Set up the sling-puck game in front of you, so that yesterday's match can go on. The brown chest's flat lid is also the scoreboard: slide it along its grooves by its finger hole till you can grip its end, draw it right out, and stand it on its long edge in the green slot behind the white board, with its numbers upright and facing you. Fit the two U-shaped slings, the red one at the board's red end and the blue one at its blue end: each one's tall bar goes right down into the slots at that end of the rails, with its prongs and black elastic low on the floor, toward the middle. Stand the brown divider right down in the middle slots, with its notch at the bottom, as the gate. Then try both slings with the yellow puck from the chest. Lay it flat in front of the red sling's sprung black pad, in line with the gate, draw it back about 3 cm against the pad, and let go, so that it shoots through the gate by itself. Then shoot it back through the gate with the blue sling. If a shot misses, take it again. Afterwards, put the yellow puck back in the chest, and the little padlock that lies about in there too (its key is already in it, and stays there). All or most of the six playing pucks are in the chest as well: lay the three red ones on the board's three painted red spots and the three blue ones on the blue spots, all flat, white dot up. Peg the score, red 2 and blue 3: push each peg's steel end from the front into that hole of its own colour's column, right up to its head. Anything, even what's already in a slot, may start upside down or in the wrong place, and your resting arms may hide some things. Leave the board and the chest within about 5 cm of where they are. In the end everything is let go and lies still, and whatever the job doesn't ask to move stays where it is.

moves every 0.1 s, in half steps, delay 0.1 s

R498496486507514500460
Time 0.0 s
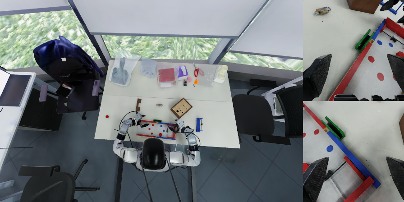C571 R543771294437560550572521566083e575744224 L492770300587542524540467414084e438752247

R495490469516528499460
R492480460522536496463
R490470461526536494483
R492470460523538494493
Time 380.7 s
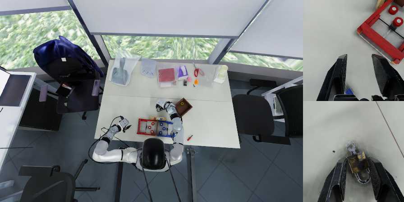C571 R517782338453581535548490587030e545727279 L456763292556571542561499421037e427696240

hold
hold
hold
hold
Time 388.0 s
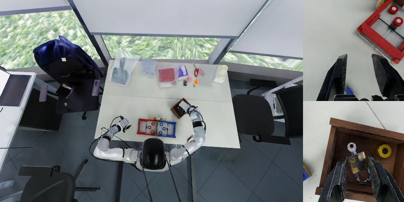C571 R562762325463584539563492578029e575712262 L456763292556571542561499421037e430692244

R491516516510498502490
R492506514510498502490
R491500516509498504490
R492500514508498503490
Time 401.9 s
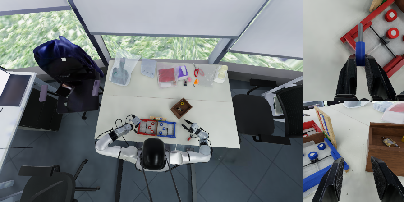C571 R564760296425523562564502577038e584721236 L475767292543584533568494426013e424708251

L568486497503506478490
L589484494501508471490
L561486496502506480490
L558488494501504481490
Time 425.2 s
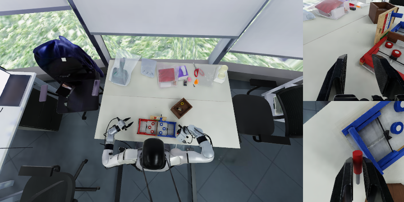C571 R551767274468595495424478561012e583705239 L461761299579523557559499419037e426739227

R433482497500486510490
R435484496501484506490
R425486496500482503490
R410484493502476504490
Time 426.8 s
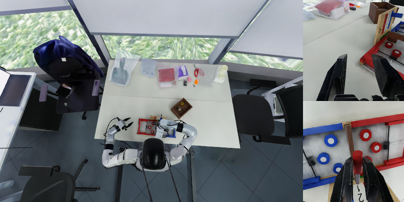C571 R510766281480597490404482522012e565718272 L461761299579523557559499419037e426739227

R482498526510494497490e476476517
R484496523508494499490e480472515
R485498518506494499490
R484500513503496500490
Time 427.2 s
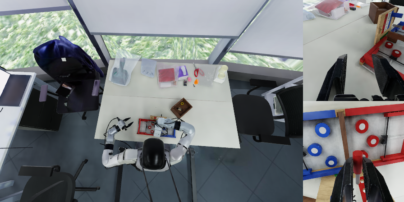C571 R509767286483598493403485518012e561716275 L461761299579523557559499419037e426739227

R481496513504494501490
R481492516507494500490
R485492511506496502490e484480508
R489490509504496501490e491480506
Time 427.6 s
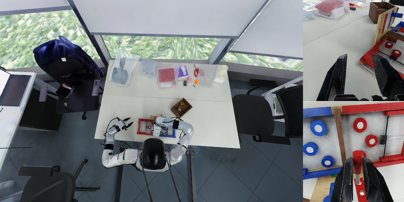C571 R507767287484599494402485516012e559716276 L461761299579523557559499419037e426739227

R492492504
R488492499
R488490499
R487490501
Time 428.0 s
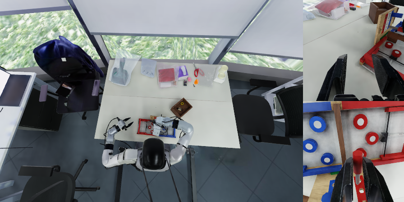C571 R508768288485599494402486516012e559715276 L461761299579523557559499419037e426739227

R489490502
R489490502
R489490502
R489490502
R490490500
R490490500
R489490502
R489490502
R489490502
R489490502
R490490500
R489490502
R489490502
R489490502
R489490502
R490490500
R490490500
R489490502
R489490502
R491490506
R493492510503496500490
R493492510
R493490507
R489488505503496502490
R488488504503496502490
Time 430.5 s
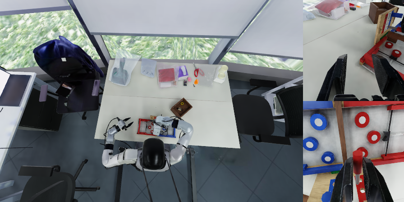C571 R508768288486599494402487515012e558715277 L461761299579523557559499419037e426739227

R488488504
R489490502
R489490502
R489490502
R489488505
R489488505
R489490502
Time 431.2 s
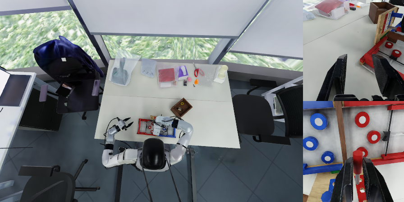C571 R508768288487599494402488515012e558714277 L461761299579523557559499419037e426739227

R489490502
R489488502
R488488504
R489488505
R488490504
R489490502
R489488502
R490488503
R489490505
R489490505
R488490504
R489488502
R489488502
R489488502
R489490505
R489490505
R484484506505498503490
R478478507508496503490
R480478508508496503490
R484482506505496503490
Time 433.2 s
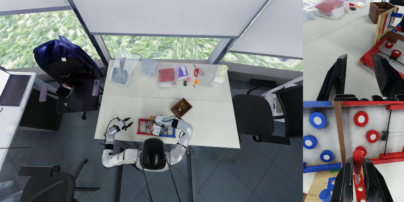C571 R507767289487599495402488513012e558714277 L461761299579523557559499419037e426739227

R486486502505496503490
R486486502
R488486504
R487486505
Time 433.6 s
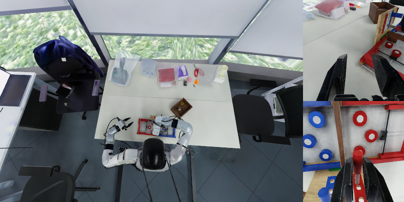C571 R507767289487599495402488513012e557714277 L461761299579523557559499419037e426739227

R487486505
R487486505
R487486505
R487486505
R487486505
R488488504
R488488504
R490490503
R492492504
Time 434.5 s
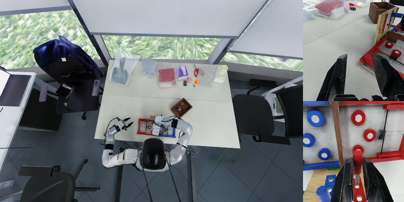C571 R506766289486599496402487512012e557714277 L461761299579523557559499419037e426739227

R490492503
R493492503
R493492503
R493492503
R493492503
R492492504
R492492504
R492492504
R493492503
R493492503
R493494503
R496494502
R494494501
R499498502499500502490
R504502501497500500490
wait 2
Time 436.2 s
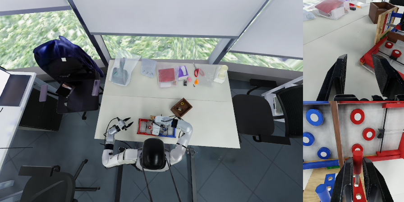C571 R507766290486599496402487513012e557713277 L461761299579523557559499419037e426739227

hold
hold
hold
hold
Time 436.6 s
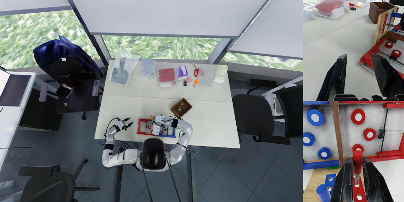C571 R506766289486599496402487512012e557714277 L461761299579523557559499419037e426739227

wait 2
R499500502498498499490
R500502503
hold
R499500502
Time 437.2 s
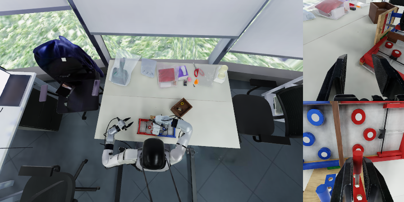C571 R507766290486599495402487512012e557714277 L461761299579523557559499419037e426739227

R499500502
Re497482500
R499500502e497480500
hold
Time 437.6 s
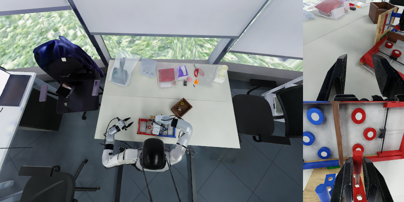C571 R506766290486599495402487512012e557713277 L461761299579523557559499419037e426739227

R500502503
R500500507
R500498507
R498498506
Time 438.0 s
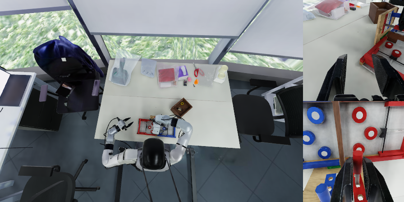C571 R507767291487599494402487512012e556712278 L461761299579523557559499419037e426739227

R498498506
R499498509
R499498509
R499498509
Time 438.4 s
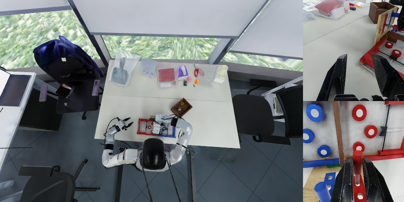C571 R507767292486599494402487512012e556711278 L461761299579523557559499419037e426739227

R500498507e494488501
R498498506e496488502
hold
hold
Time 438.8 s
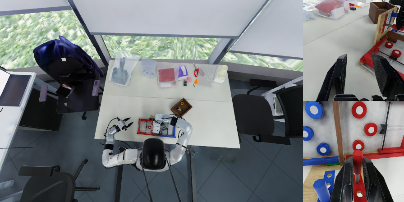C571 R507767292486599494402487512012e555710278 L461761299579523557559499419037e426739227

hold
hold
R500500507
R499502512
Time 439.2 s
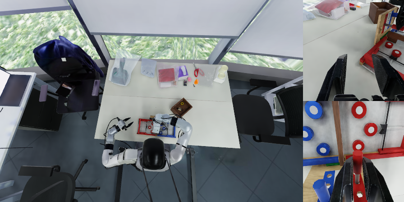C571 R507767293486599494402487512012e555710278 L461761299579523557559499419037e426739227

R500502517
R502500518
R502500518
R500502517
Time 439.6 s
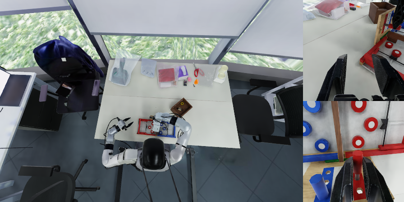C571 R507767295486599494402487512012e554711278 L461761299579523557559499419037e426739227

R501502513
R501500513
R500500514
R501502513
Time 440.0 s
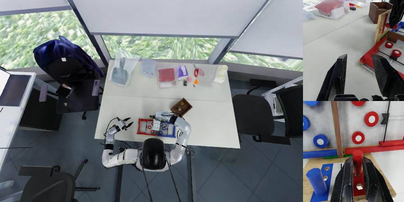C571 R507767298487599494402487512012e553711279 L461761299579523557559499419037e426739227

R500500510
R500500507
R499500504
hold
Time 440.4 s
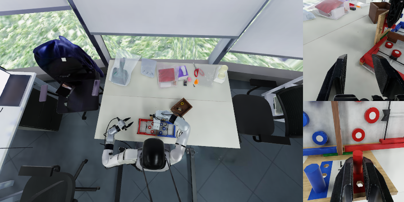C571 R507767299487599494401487511012e552711279 L461761299579523557559499419037e426739227

hold
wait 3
R499500502502500501517
R499500502502500501517
R500500500500500500514
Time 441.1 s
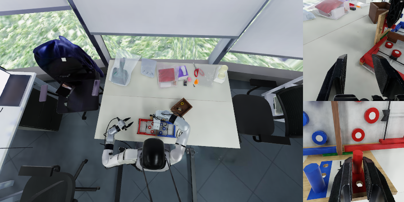C571 R507767299486599494402487512027e552711279 L461761299579523557559499419037e426739227

hold
hold
hold
hold
hold
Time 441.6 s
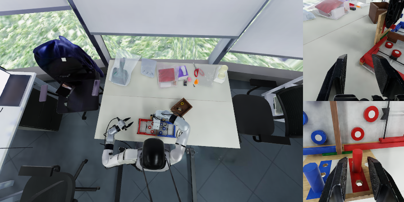C571 R507767299486599495402487512028e553711279 L461761299579523557559499419037e426739227

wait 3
R501486488
R499472477
R499452460498502503523
R498440447497504505523
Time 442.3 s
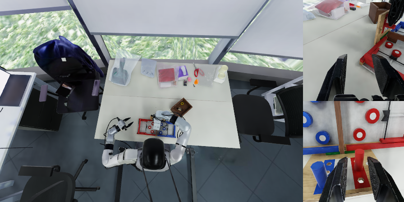C571 R508763297487599495402487512038e556709277 L461761299579523557559499419037e426739227

R513446453491516513513
R525458461486528520500
R532474476484536523500
R531484480481534523500
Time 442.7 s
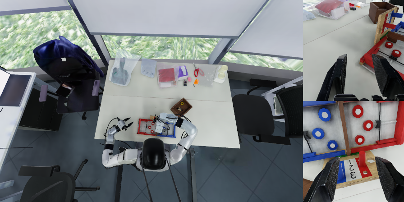C571 R513755291477597493406480528051e564705272 L461761299579523557559499419037e426739227

R528490485481534523500
R531490490483534525500
R531490490484534526500
R530492492484534526500
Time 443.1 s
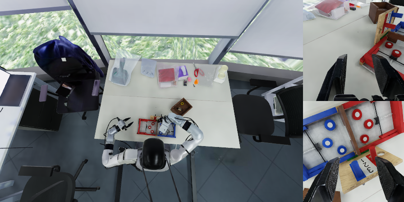C571 R520753290463593491418472550051e572705264 L461761299579523557559499419037e426739227

R530492492483534525500
R529492493482534526500
R531492495483536527500
R534494497484538526500
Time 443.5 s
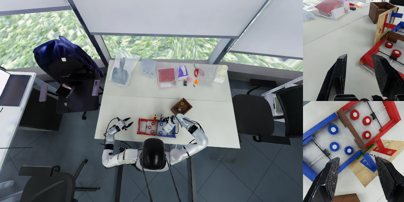C571 R527752289447585494437466570051e578705255 L461761299579523557559499419037e426739227

R536496498484536526500
R534498497482536526500
R534498500482536526500
R536498501483538527500
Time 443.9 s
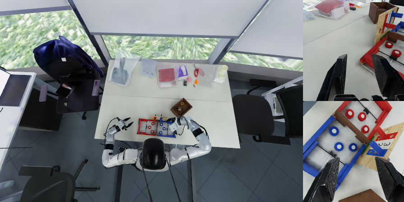C571 R533752289437578498456466583051e581705249 L461761299579523557559499419037e426739227

R536500501484538526500
R538500502484540526500
R538500502484538526500
R539502503483540527500
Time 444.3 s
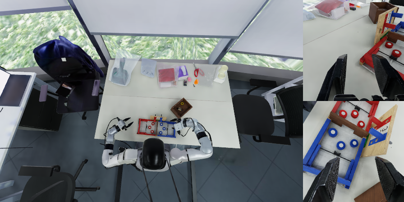C571 R541753289427567508483470594051e582705243 L461761299579523557559499419037e426739227

R541502504483540527500
R543504505484540526500
R544504507484540526500
R546506508483542525500
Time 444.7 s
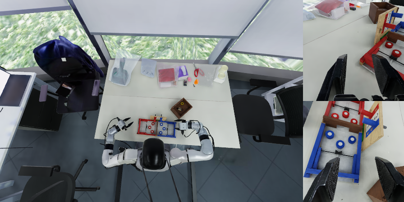C571 R546753289421559517504477597051e583705241 L461761299579523557559499419037e426739227

R546508508483542525500
R547508506484542523500
R545510505485538521500
R541510504487534518500
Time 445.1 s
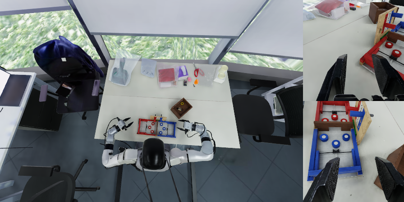C571 R553755290419550530528489595051e583706240 L461761299579523557559499419037e426739227

R535510505489528516500
R525508503492520511500
R520508502493516510500
R522508501493516507500
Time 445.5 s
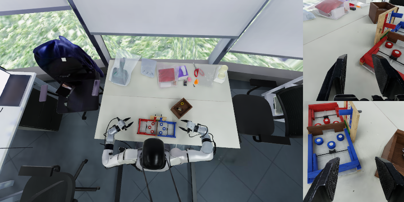C571 R557755291419545537539495592051e583707240 L461761299579523557559499419037e426739227

R524512500491518509500
R524512500491518509500
R524512500491518509500
R518510498492514504500
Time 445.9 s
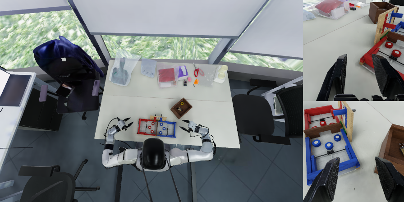C571 R559756292420542542547500588051e583708240 L461761299579523557559499419037e426739227

R514508498494510501500
R511508495496506499500
R511506495496506499500
R511506495496506499500
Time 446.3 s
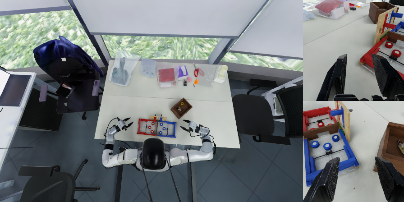C571 R560757292420542543548501588051e583708240 L461761299579523557559499419037e426739227

R511506495496506499500
R511506495496504499500
R509506494
R509506494
R510506497497506500500
R510506497497506500500
R508506496497506500500
